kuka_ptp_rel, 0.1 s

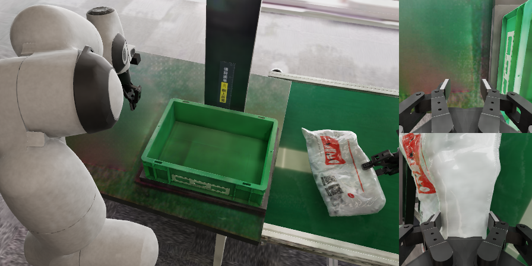R joints -37 58 21 -73 14 103 -94, 628 -385 34, -18 64 -75, 29 -70 -66, 67. L joints 13 0 11 -129 0 129 -24, 475 463 219, 0 -1 -100, 6 -100 0, 46. Camera -134 -19 939, 61 22 -76, 34 -94 0

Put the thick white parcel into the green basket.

R: PTP_REL {A1 0.05, A2 0.19, A3 0.02, A4 0.06, A5 -0.04, A6 0.06, A7 0.02}
R: GRIP(27.7)
